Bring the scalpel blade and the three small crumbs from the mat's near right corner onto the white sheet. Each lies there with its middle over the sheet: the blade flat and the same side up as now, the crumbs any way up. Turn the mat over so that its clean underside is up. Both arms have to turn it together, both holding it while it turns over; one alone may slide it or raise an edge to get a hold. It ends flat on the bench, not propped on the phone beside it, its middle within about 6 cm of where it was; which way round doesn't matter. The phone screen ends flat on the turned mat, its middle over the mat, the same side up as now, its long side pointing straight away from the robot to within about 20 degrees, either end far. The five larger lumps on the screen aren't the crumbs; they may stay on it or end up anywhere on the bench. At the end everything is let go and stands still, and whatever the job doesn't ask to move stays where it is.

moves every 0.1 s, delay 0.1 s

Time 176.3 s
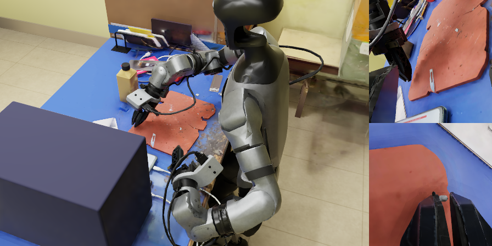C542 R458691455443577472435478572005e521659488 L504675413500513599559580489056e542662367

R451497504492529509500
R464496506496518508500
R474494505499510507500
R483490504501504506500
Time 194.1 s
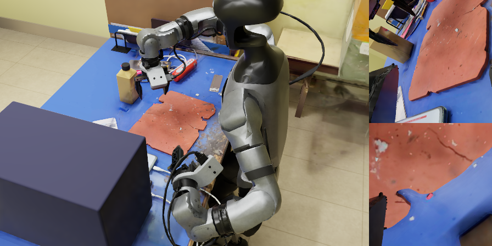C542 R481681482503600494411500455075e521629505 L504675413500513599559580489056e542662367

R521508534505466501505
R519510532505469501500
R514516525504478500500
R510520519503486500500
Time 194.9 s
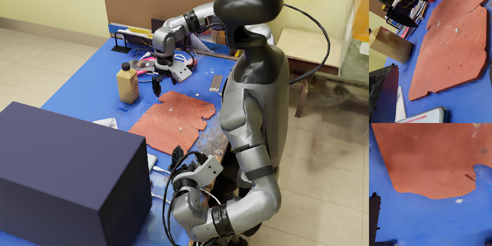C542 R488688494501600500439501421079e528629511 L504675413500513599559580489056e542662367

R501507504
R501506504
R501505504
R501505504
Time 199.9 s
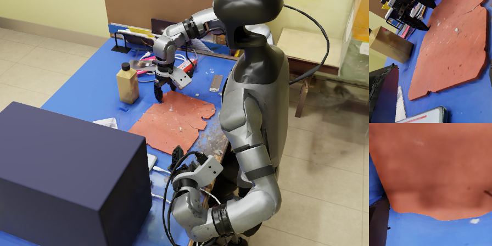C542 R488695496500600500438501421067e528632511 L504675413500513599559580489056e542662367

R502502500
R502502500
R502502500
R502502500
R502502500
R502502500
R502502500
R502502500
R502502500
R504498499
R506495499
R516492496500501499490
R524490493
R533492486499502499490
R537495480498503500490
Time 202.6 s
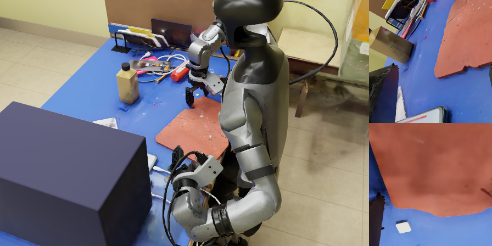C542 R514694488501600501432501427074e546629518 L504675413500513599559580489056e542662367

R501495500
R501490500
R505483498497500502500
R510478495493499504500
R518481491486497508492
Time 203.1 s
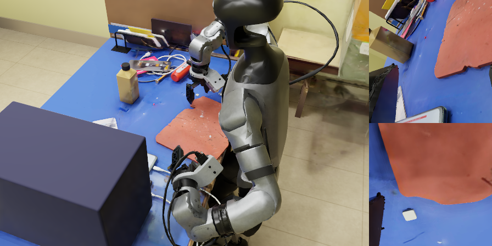C542 R516689490498600500431499427074e551625517 L504675413500513599559580489056e542662367

R523486486481495511492
R528492484479495513493
R527495483479493514500
R528497484480494513500
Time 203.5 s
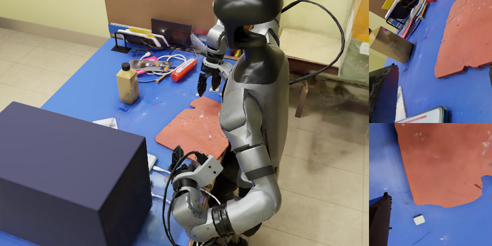C542 R524684487479595476438468428064e567615513 L504675413500513599559580489056e542662367

R529498485479494512500
R529498486480495512495
R531498488480495512495
R532498489480496512494
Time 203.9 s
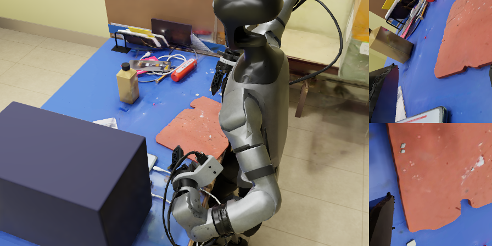C542 R531683483467584456449445434059e574610508 L504675413500513599559580489056e542662367

R533498490480496511500
R534498490478497512495
R536497490478497513500
R540497490476497515495e488514515
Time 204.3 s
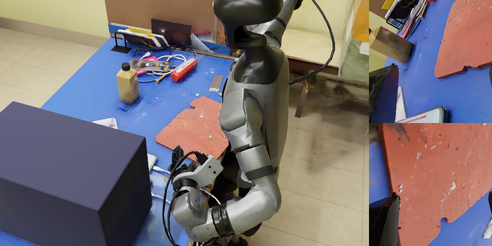C542 R542681479456559432467419451052e574611509 L504675413500513599559580489056e542662367

R542496489475497516500e484525521
R534502493480498514500
R525507497486498512500
R516516500493500505500
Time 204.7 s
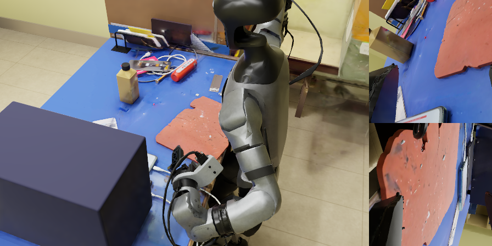C542 R550682476451533419485406470050e570620514 L504675413500513599559580489056e542662367

R512523501
R507526503500503497500
R507526502501502496500
R508521502501502495500
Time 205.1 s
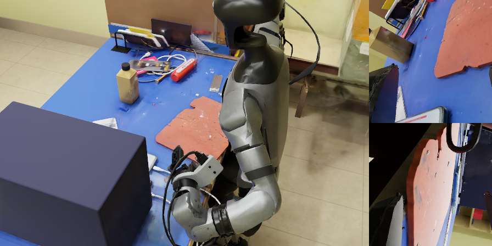C542 R551690476451529418489404473050e567630517 L504675413500513599559580489056e542662367

R508515502501502495500
R509509502500502496500
R509505501500502496500
R509502500500501496500
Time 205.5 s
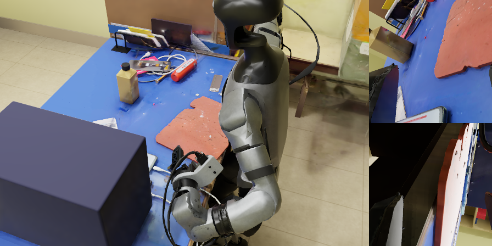C542 R551694476451531418487405472050e566634517 L504675413500513599559580489056e542662367

R509500499499501496500
R509500499499501496500
R509500499499501496500
R509500499499501496500
R509501499500501496500
R509501499500501496500
R509500499499501496500
R509500499499501495500
R509500499499501496500
R509500499499501496500
R507501497499501496500
R505501495500501496500
R503501490499501496500
R500501486499501496500
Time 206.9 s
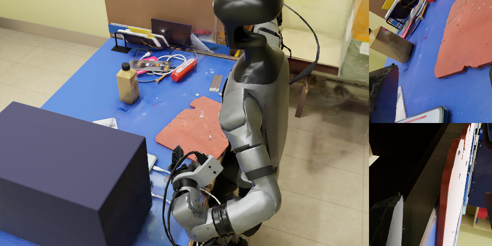C542 R550694475450531419487405472050e566634517 L504675413500513599559580489056e542662367

R499501485499501496500
R499501483499500496500
R499501483499500496500
R499501483499500497500
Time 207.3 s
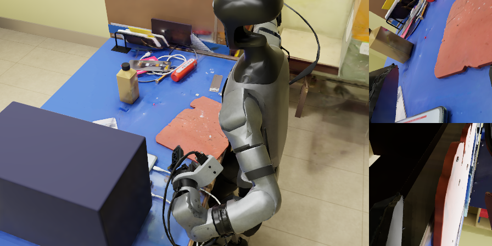C542 R547695471450532419486405471050e565635517 L504675413500513599559580489056e542662367

R500500485498500497500
R502500488498500497500
R505499492499500497460
R506498495499500497460
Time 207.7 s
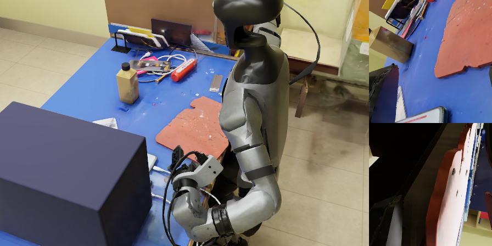C542 R545695468450532419485405472035e565635517 L504675413500513599559580489056e542662367

R507497497499500497465
R507496497498500497483
R508498498500500497486
R508498499500500497486
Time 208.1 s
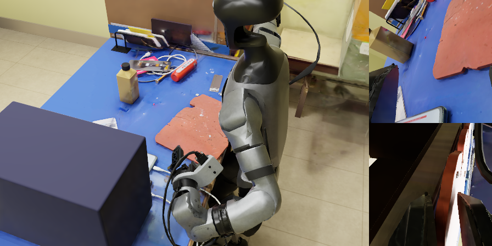C542 R545693467450530419486405473014e565635517 L504675413500513599559580489056e542662367

R508498499500500497486
R508499499500500496490
R508497500500500496490
R509494501500500496490
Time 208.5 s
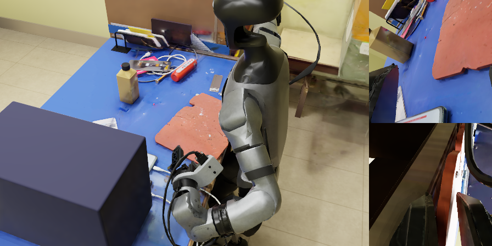C542 R545692467450530418486405473013e565633517 L504675413500513599559580489056e542662367

R510489503501501496490
R510486505501501496490
R507483506501499495489
R504482505501498495490
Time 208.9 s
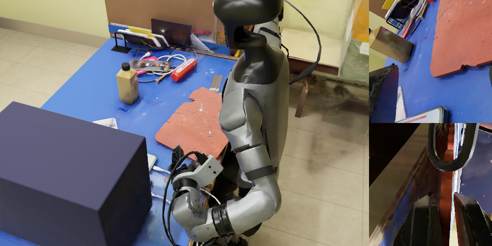C542 R544685469451529418488404473009e567626516 L504675413500513599559580489056e542662367

R499481505501495495491
R494480505500494495492
R488474507499492489493
R485468509499491483494
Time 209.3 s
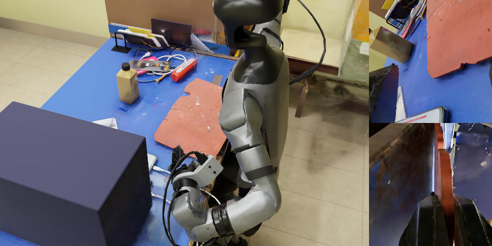C542 R540678471459532415489405470006e569618514 L504675413500513599559580489056e542662367

R486468508496494478495
R488469504492497477495
R490474502489501478495 L499501502
R491479502488502478495 L497502504
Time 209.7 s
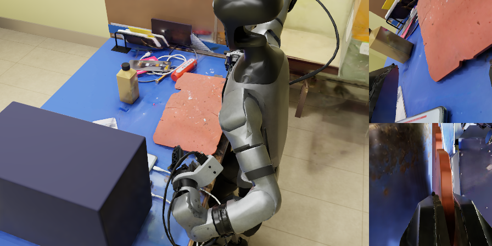C542 R534668475472537412471409471006e569615513 L504675413500513599558580489056e542663367

R493485500486504480495 L494505509
R495489500485505482495 L492507513501501500500
R496494499485506485495 L491508517
R497496498485507486495 L490510517500502499500
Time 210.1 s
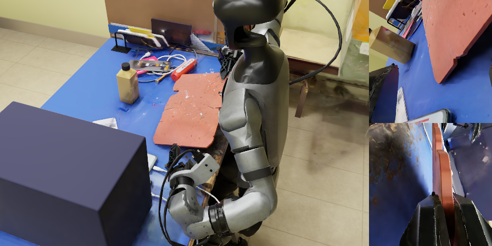C542 R531664475474529408454412486006e565618515 L501676417500512599557581490056e540666369

R499499497485507488495 L491510517500502498500e488510507
R500501498485508489495 L491510516
R501502498487507492495 L494508512
R501502498489506494495 L495505509500501499500
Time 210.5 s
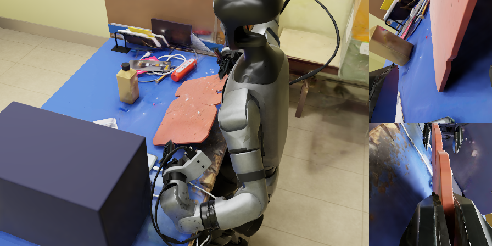C542 R530664475469516406444417504006e563621516 L498679423502512599558581489056e537669372

R501502499494503496495 L498503505
R501501499496502497495 L499502503
R501500500498501497495 L500501502
R501500500498501498495 L500500502
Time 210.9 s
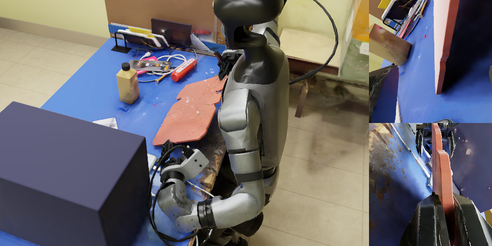C542 R530664474468513406443418508006e562622517 L497680423502512599559580489056e536670373

R501500500498501498495 L500500502
R502500499498501498495 L500500502
R502500499498501498495 L500500502
R502500499498501498495
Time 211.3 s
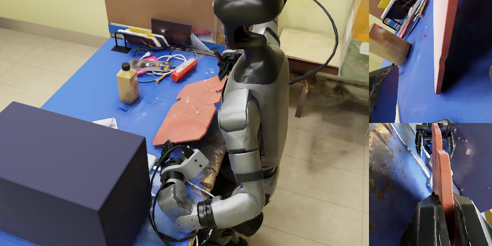C542 R530664474468513406443418508006e562622517 L497680424503512599559580489056e535670373

R501500499498501498495
R501500499498502497495
R501500499498501497495
R501500499498501497495
R501500500498501498495
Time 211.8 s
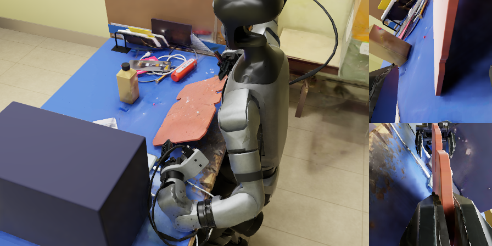C542 R530664474468513406443418508006e562622517 L497680424503512599559580489056e535671373

R502500499498501498495 L500501504
R502500499499501498495 L501502509
R502500499499501498495 L502504516
R502500499498501498495 L503505521
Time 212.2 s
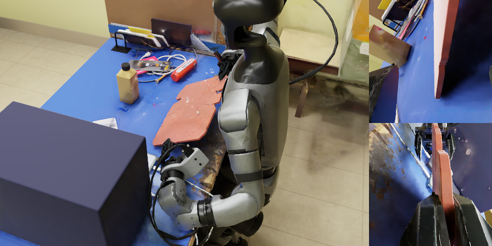C542 R530664474468513406443418508006e562622517 L498681427503511599559580490056e536672375

R501500500498502497495 L502505522
R501500500498501497495 L502504521
R501499500498501497495 L502503517
R501500500498501498495 L502502514
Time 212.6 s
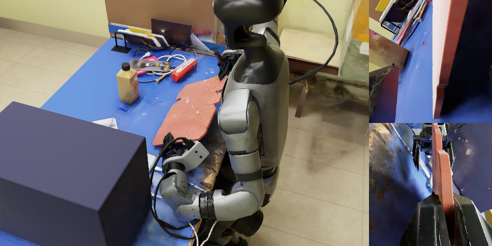C542 R530664474468513406443418508006e562622517 L498682434502511599559580490056e537675380

R502500499498501498495 L501501508500501500460
R502500499499502498495 L501500504500501500460
R502500499498502498495 L501500501500501500460
R501500499498502497495 L501500501500501500477
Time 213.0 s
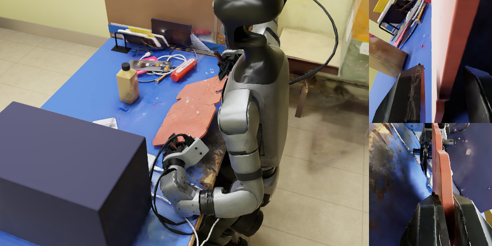C542 R530664474468513406444418508006e562622517 L498682436503512599559580489008e537676381

R501499500498502497495 L501499501500501500493
L501500500500501500495
L502500500500501500495
L502500501500501500495
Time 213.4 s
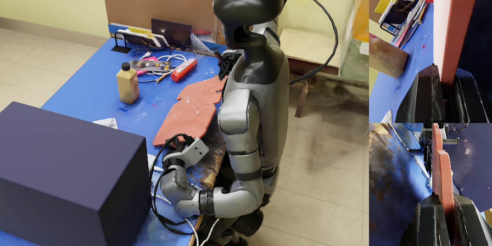C542 R530664474467512406443418509006e562622517 L498682436502511599558580490006e537676381

L501500501
hold
hold
hold
hold
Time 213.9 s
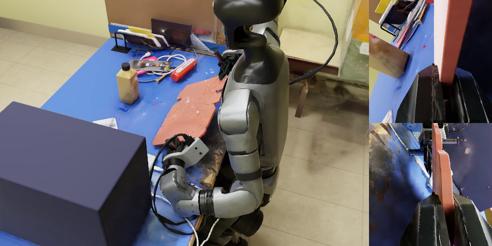C542 R530664474467512406442419510006e562622517 L498682436503511599558581490006e537676381

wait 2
R496491499502499498495 L499495499501499498495
R491482498504498496495 L496490498503498496495
R488477497504497496495 L495487497505497496495
R487477497504497497495 L494485497506497497495
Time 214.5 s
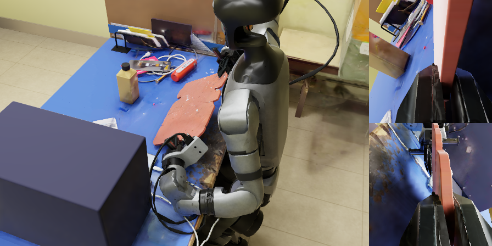C542 R528659474469517407438422506006e563620516 L497680436502509600562578492006e537676381

R487478497504497497495 L494486497505497497495
R487478497504497497495 L494486497505497497495
R488480497503498497495 L495487497505497497495
R489482497503498497495 L496488497505497498495
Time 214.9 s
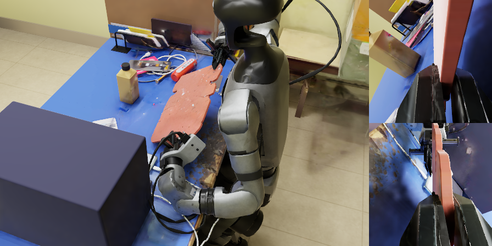C542 R524652473473524407434425500006e564617515 L496677435499503600566575498006e537676380

R490483496503498497495 L496489497505498497495
R489483496503499496495 L496489497505498497495
R487481494503499493495 L497490496505498494495
R485479492504499489495 L498492494505498490495
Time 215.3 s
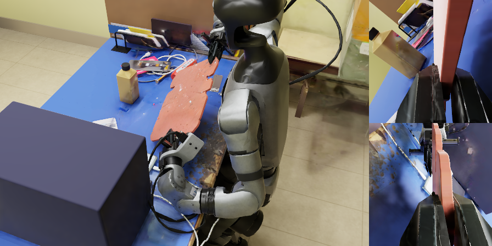C542 R521647472476529407430429496006e566616514 L495675435498499600571571502006e538675379

R483474491505501485495 L499491496506499486495
R483470491506502481495 L501490499508501483495
R484468491508503480495 L503490503509502481495
R485468490509504479495 L504490504510503481495
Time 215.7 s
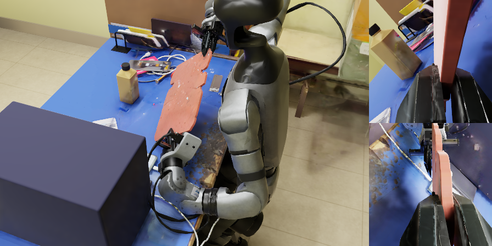C542 R516637469482540410416445493006e568614513 L496673434498492600584554505006e539674377

R491471491508508480495 L505489506509507482495
R495474492507511481495 L505490508509510483495
R497479493506513482495 L506492509507512483495
R496481494506514482495 L507493509507512483495
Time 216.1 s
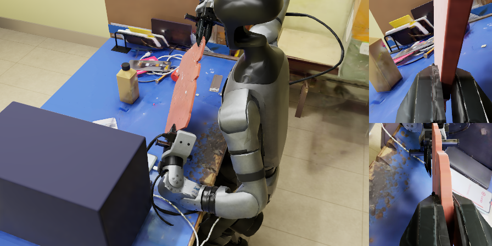C542 R513628466482551416406466500006e567613513 L498671437507483598594534499006e537673376

R494484495505514482495 L507494508505513483495
R493486497504514482495 L506494508505513482495
R489489498503513481495 L506496505504512481495
R487491498503512480495 L506497503504510481495
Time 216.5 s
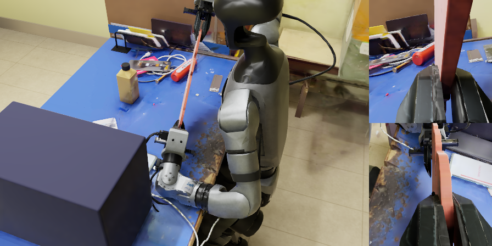C542 R511624465481559422402488515006e561610513 L501670440519476595598512484006e534673376

R483494498502510479495 L506497501503508480495
R482496499501509479495 L507497500502507480495
R481500500498509478495e463496496 L506497496499506479495
R481503501496509478495e466499496 L505497493497507479495
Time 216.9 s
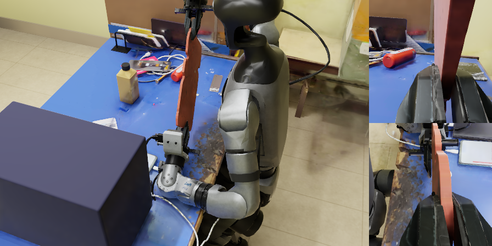C542 R504624464490563423405517527006e549607512 L505672440522471593594482472006e533671373

R481506500495509479495 L504497489496506480495
R482507499495508481495 L503497487496505481495
R483514501492508480495 L503499486494505481495
R484517503491508481495 L501499485492505481495
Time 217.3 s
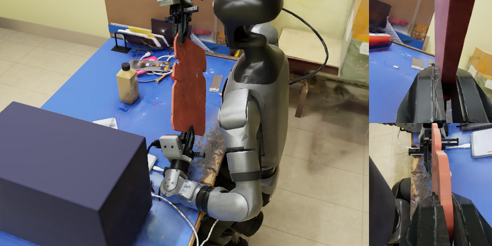C542 R498628464497560420414540532006e540608511 L508673436524473593585460467006e533666369

R487520503489507482495 L501499485490505482495
R489521503489506483495 L501499485490504484495
R491524505488506485495 L500501487489503485495
R493525506488506486495 L499502488489503487495
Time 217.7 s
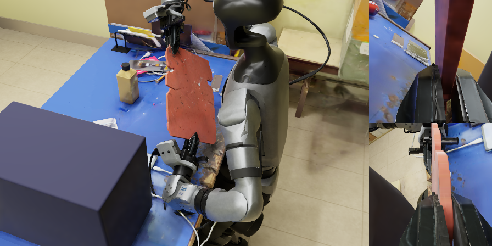C542 R494638466503547412429563532006e535614512 L510674430526481595570437467006e531659364

R495527507488505488495 L497504491489503489495
R495528508488504490495 L496506493489502490495
R496527507489504492495 L496507495490501492495
R497526506490503493495 L495508496490501493495
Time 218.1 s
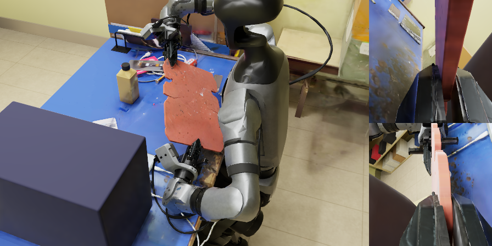C542 R493650470503532405442578525006e534623513 L512677428530491595557422474006e528654361

R497521504492502495495e495523500 L495507497492500495495
R497516503494501496495e495520499 L494506498494500497495
R496505501497500499495 L493502500497498500495
R496497500 L492499501
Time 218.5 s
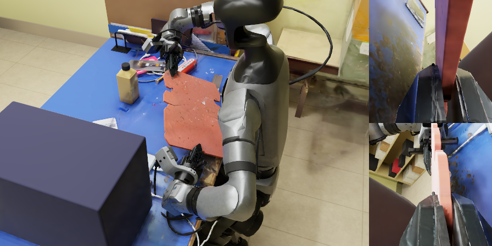C542 R493658471502523403449584519006e533630514 L512680427532497595551416480006e527653361

R497495498 L493498501500498503523
R498495498 L493498500500498503523
R498493497 L493499495500499503517
R498490497498499503495 L492499490
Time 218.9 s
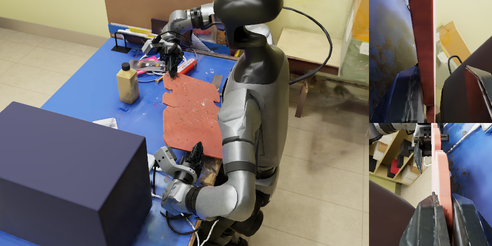C542 R493660472501525403450584521006e533630513 L511680427531496595551416480028e526652361

R498490497498499503495 L489500482
R497490497498499503495 L488501476
R496492500497501501495 L488498475499499503500
R495495504496504500495 L489495476499499503500
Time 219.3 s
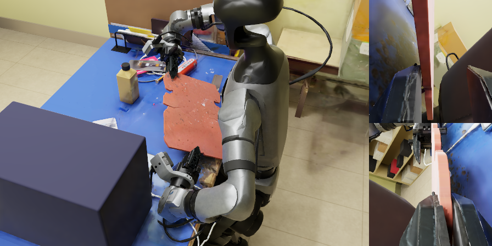C542 R493660472501525403451584521006e534631514 L509680420531496595551416480028e526650360

R494500509495509498495 L491487483499499503500
R494502512494512496495 L491481489500499503500
R493503515493515495495 L493481495500499503500e494478496
R493504516492516496495 L493483497500499504500e494481498
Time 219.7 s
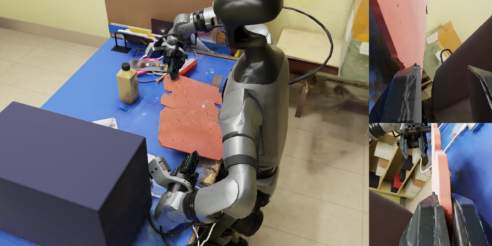C542 R493665477489522403461589525006e536634515 L508675415531496595550416480028e525645359

R494505516492517496495 L494490499500499504500
R494505516492517497495 L493495500501498504500
R495504517492517499495 L494498500500499503500
R496504518493517500495 L495499500500499503500
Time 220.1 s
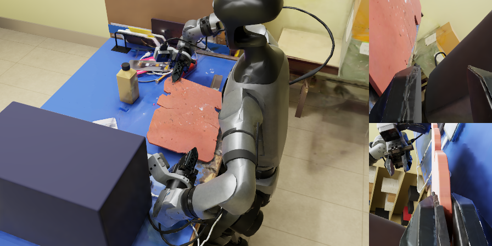C542 R494672484471517406476594525006e541637516 L507673415531496595551416480028e525642358

R497503519494517501495 L496499500499499503500
R497503520494517501495 L496500500499499503500
R496504520495516502495e515514500 L496500499499499503500
R496505519495515502495e514516498 L495500499499499503500
